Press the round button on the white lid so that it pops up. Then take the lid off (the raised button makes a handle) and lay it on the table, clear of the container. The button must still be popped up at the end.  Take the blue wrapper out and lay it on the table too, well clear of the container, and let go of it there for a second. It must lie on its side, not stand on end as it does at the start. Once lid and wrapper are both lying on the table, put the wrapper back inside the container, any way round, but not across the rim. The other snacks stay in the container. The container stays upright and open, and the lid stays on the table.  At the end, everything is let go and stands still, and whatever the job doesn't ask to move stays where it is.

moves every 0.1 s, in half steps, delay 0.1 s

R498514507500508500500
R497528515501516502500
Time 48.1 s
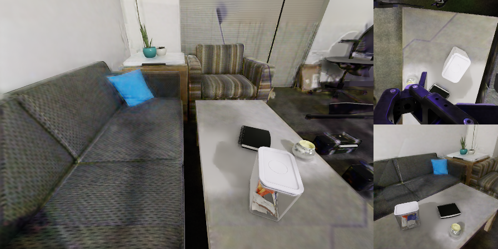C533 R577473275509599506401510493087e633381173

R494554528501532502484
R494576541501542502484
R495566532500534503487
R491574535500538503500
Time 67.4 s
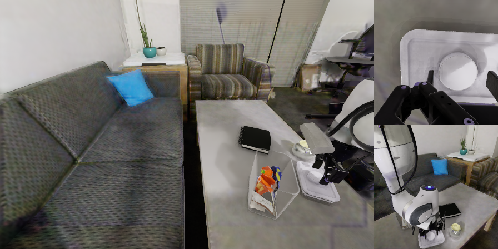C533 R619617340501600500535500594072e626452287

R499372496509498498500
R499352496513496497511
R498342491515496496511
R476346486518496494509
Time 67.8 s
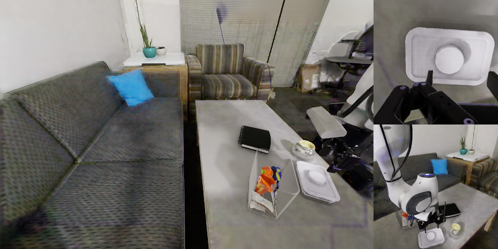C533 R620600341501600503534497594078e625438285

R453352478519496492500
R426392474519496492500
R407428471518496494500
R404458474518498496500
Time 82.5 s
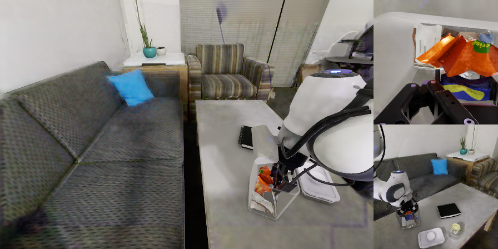C533 R571610327501600503530497595056e594446278

R508424491
R508414491
R507386489
R509366488
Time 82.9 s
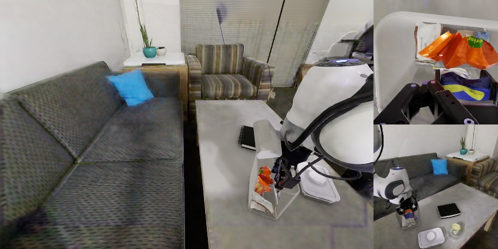C533 R571603327501600503530497595056e595439277

R509338485
R511320484
R511356481
R513352475500498500490
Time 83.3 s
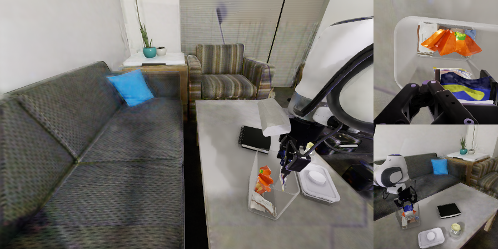C533 R571587328501600503530497595056e597426274

R517350469500496503490
R529360452498482507490
R538370438494470512490e580380440
R547402423492460516490
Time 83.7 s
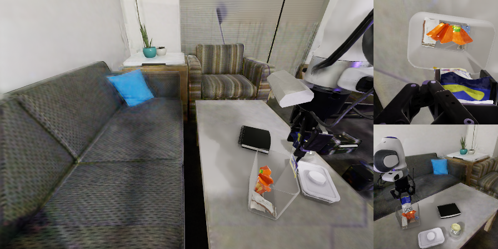C533 R572569326500600502524498597055e602411268

R555430417491456517490
R553456415490454520490
R550470418490454520490
R545476422493454521490
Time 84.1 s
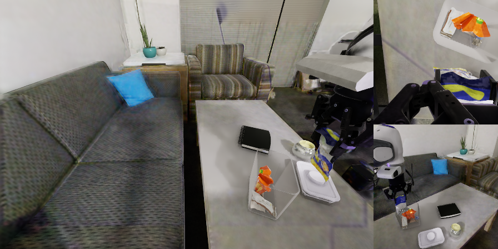C533 R580561315493600495500505600055e616402265

R543478426493454521490
R540480428493454521490
R543482431494454518490
R542490434494454518490
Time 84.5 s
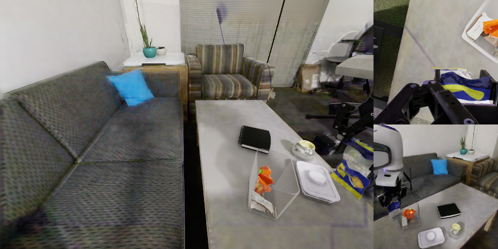C533 R587561305484598486474510596055e629400265

R542496437494452518490
R539508439494452518490
R535522445494452518490
R529540449494452518490
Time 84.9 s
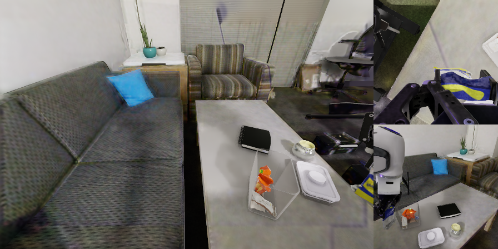C533 R596562294481595475447511584055e640401265

R523556452492454519490
R515574461492456519490
R512588470492460519490
R510580487495470514490
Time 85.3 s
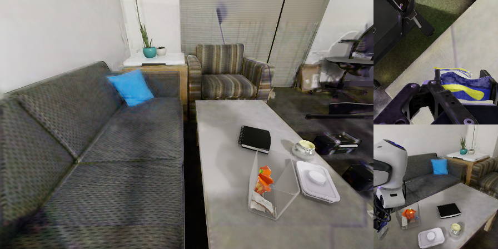C533 R600570285480592466427509567055e646407269

R506588495495474514490e508584552
R504592499496474511490
R503602500496472511490
R501582504498478507490
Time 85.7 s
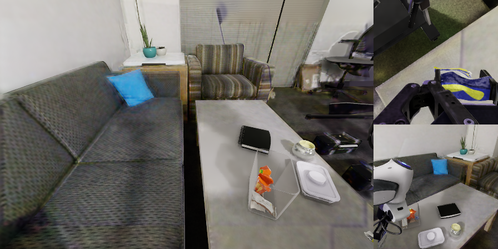C533 R601580282479589460418506557055e649417275

R501586504498478507490
R504592502498476507490
R507600502498474507490
R505586504498480504490
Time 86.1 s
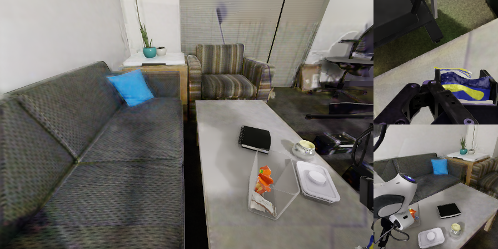C533 R601591281480587456411503546055e649428280

R508590514498482504490
R512592526498480504490
R514576527500484503490
R518568546500490500490
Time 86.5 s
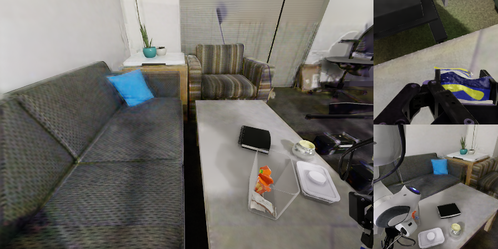C533 R603604281482585451406500535055e649441284

R521558560
R525554572
R527554578
R525558574506502495490
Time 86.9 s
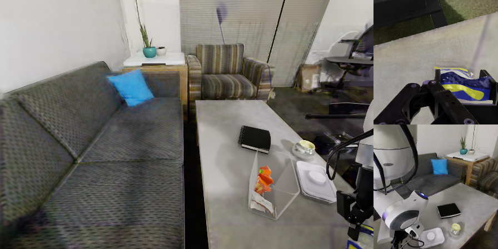C533 R606611289483585451405500532055e649448285

R522564567511502494490
R518572562518502494490
R517582558524500492490
R511584550527500492460
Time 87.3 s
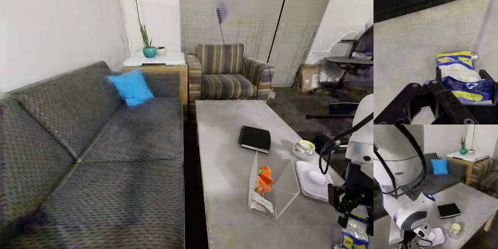C533 R610616297485587454406501533052e648454285

R505582542527502492460
R499564528521502494460
R496546521514504495490
R495530516509504495537
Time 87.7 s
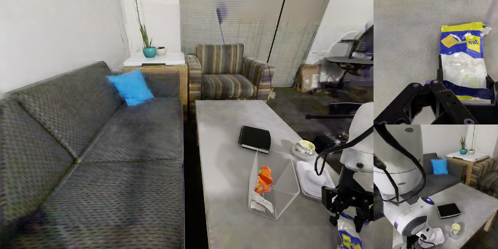C533 R611624300487591461405500531051e646458286

R497520515509504495537
R499516516509506495537
R498514514508506494530
R500502513511506494520
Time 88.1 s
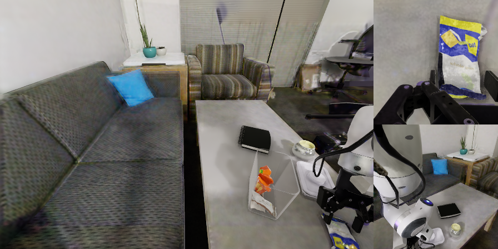C533 R611626301487592463405499532072e645460286

R501490512514506492510
R503470510523506490500
R506452505529508488500
R509442498526508488500
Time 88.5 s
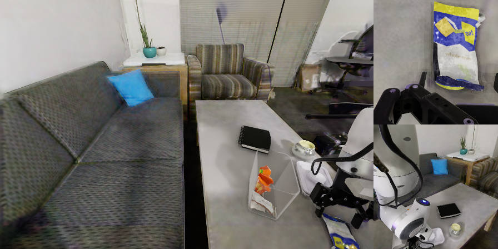C533 R610627305489595472406499535087e641460287

R509436493521506488500
R510442490511504491500
R510452490505502494500
R511462489
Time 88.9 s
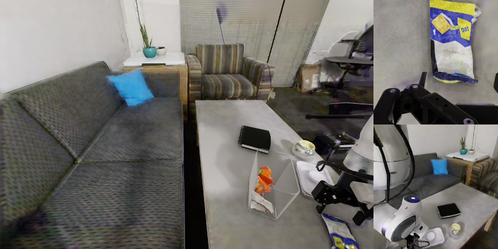C533 R610623306493598484407499537087e633455287

R511470489
R510474487
R510476487
R507478489
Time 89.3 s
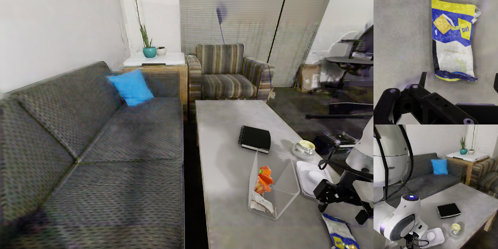C533 R611622306494599484407500538087e632452287

R502482493
R500488497
R499496498
hold
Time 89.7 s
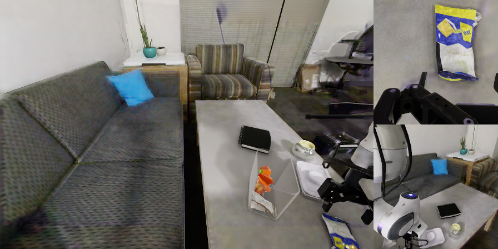C533 R612619305494598484407501538087e632449287

R498506501
R498506501
R500506503
R500506503
R500506503
R500506503
R500506503
R500506503
R500506503
R500506503
R498506501
R498504501
hold
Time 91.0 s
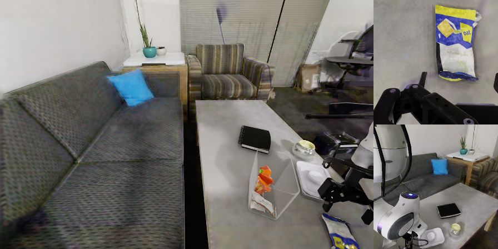C533 R612619304494598484407501538087e632449287

hold
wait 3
R501510502498496501500
R502520503498490501500
R502530503498490501488
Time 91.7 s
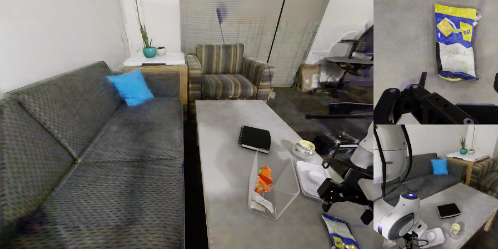C533 R612619305494599484407501538087e632450287

R503536500498490501488
R503536500498492501490
R503528500500494500500
R504522502
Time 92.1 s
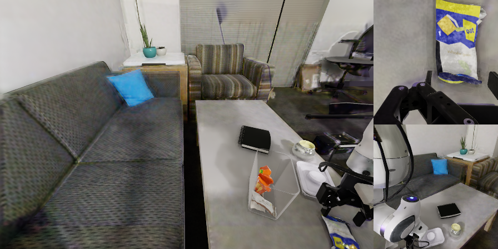C533 R611624305494598484407500535075e632454287

R504520502
R504516502
R504518502
R504520502
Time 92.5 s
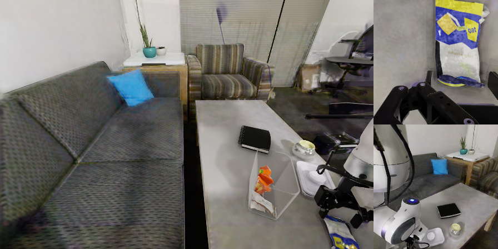C533 R611627305494598484407500536075e632457287

R506516501
R506512501
R506508501
R506504501
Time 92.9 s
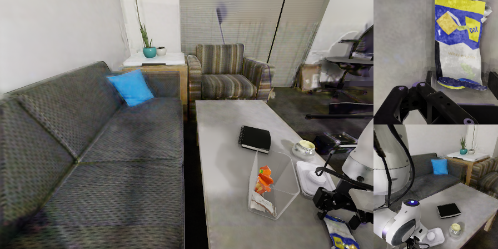C533 R611628305494598484407500536075e632459287

R506502501
R506500501500494500460
R506500501500496500460
R504500499499496498460
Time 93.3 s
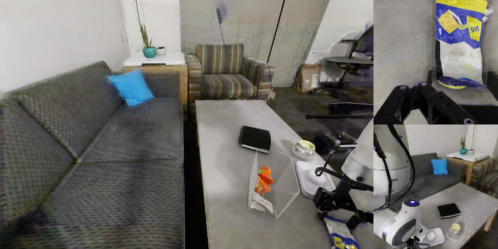C533 R611629305494599484406500534067e632459287

R503500500499498498460
R502500499499498498460
R502500499499500498460
R502500499500500500460
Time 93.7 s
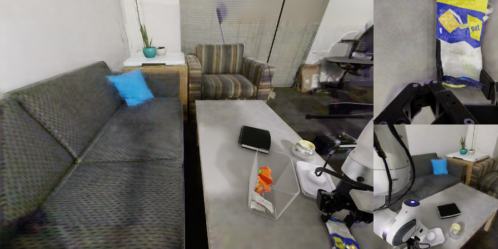C533 R612629305495599484406500533052e632459287

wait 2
R502486499
R500472497
R500436497
R500402497
R499362496
R499334493
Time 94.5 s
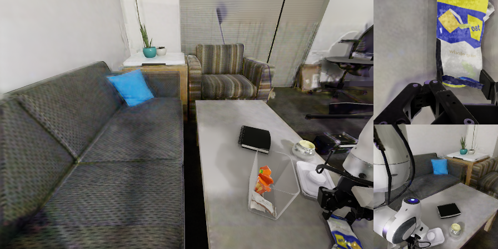C533 R612623307495599485405500532052e632452287

R499316486
R498354478496504501490
R498352474494504502490
R490352477496504501490
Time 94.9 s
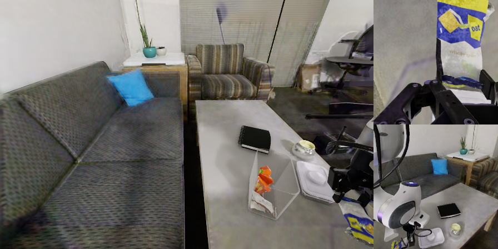C533 R612605309496599485405501531052e633436285

R481340485497504502490
R453348508
R431362528
R417400540498506501490
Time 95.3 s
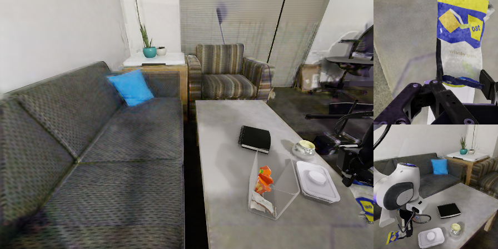C533 R609587310496599484405501531052e635422280

R411438542498508501490
R413466545498508501490
R415486551498508501490
R413494558497508502490
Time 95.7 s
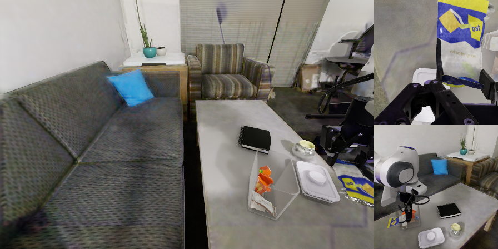C533 R597577317496599484405501530052e631416277

R410500560498508504490
R407504562498508504490e458540518
R407506562498508504490e456544519
R408506561497508502490
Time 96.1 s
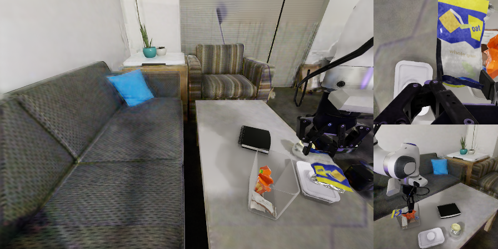C533 R585576326496599484405501530052e625419278

R430506547497508502490
R439516542498508504490
R449524535498508504490
R452528532498510504490
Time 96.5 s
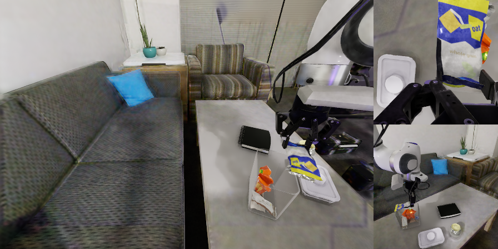C533 R577577332497599484405502530052e621423280

R454528528496510505490
R457524526498508504490
R465516520498508504490
R473514514497508502490
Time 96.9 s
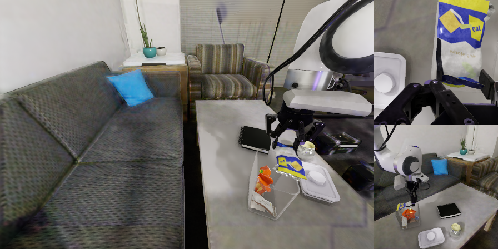C533 R572581336496599484405501530052e618429282

R479514509497508502490
R482516506497508502490
R485518504498508504490
R485520504498508504490
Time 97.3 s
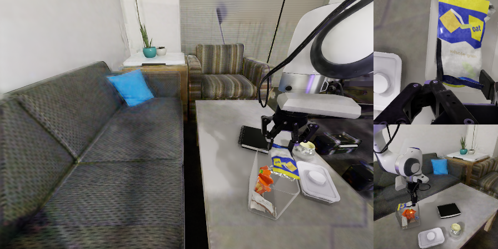C533 R571584337496599484405501531051e617432283

R487514503498508504490
R486508505500508503490
R486502505500508503490
R488500507500508503490
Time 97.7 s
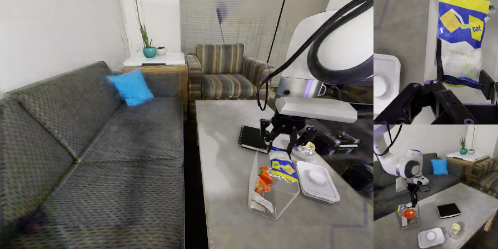C533 R571586337496598483405501531051e617434283

R488498504500506503490
R490498503500506503490
R490498503500506503490
R493500501
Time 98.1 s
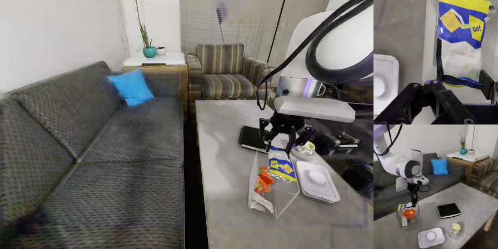C533 R570585337495598483405501532051e617434283

R496500501
hold
hold
hold
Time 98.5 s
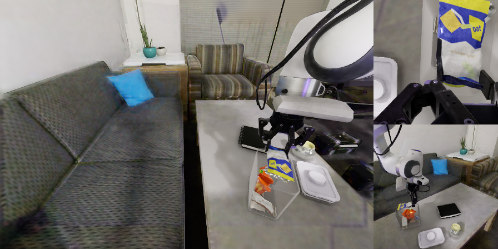C533 R569585337494598483406500534051e617435284

R500512503
R499524506
R499540506
R499550508
R498542507
R498540507
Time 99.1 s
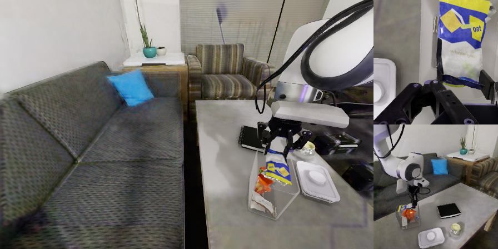C533 R569590337494598482406501535051e616438284

R496534508
R499530508
R501528507
R501524504
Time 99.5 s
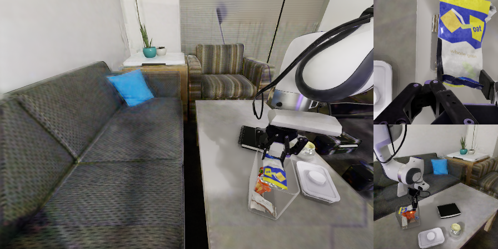C533 R569595337494598482406500535051e616442285

R501522504
R502520503
R502520503
R502518503
